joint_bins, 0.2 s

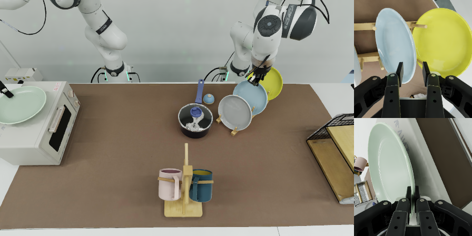R joints -27 13 -35 -104 51 85 -37, 439 -746 236, 45 63 -63, -36 -52 -78, 7. L joints -56 -23 29 -126 21 85 112, 367 365 240, -24 30 -92, -59 71 38, 35. Camera 1043 -39 889, -58 2 -81, 2 100 1

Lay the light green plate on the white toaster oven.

129 129 128 125 129 131 125 0 131 126 128 119 130 135 128 101
